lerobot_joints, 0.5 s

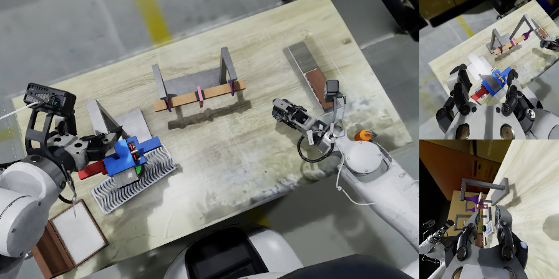R joints 70 49 -85 -104 22 -9 16, 430 -304 132, 90 39 -18, -6 -29 -95, 32. L joints 35 -40 -50 -118 19 14 -61, 479 111 327, 57 -52 -64, -62 -78 8, 84. Camera 219 -15 908, 24 -11 -96, -40 -91 0
{"right_j1.pos": 70.2, "right_j2.pos": 48.9, "right_j3.pos": -85.0, "right_j4.pos": -104.1, "right_j5.pos": 22.0, "right_j6.pos": -8.7, "right_j7.pos": 15.9, "right_grip.pos": 26, "left_j1.pos": 35.0, "left_j2.pos": -39.8, "left_j3.pos": -50.0, "left_j4.pos": -118.3, "left_j5.pos": 18.7, "left_j6.pos": 14.0, "left_j7.pos": -61.4, "left_grip.pos": 70}

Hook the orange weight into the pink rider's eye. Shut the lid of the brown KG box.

{"right_j1.pos": 59.8, "right_j2.pos": 48.0, "right_j3.pos": -79.9, "right_j4.pos": -111.6, "right_j5.pos": 14.8, "right_j6.pos": -4.1, "right_j7.pos": 8.7, "right_grip.pos": 31, "left_j1.pos": 58.4, "left_j2.pos": -22.2, "left_j3.pos": -65.3, "left_j4.pos": -122.3, "left_j5.pos": 1.1, "left_j6.pos": 6.3, "left_j7.pos": -42.7, "left_grip.pos": 64}
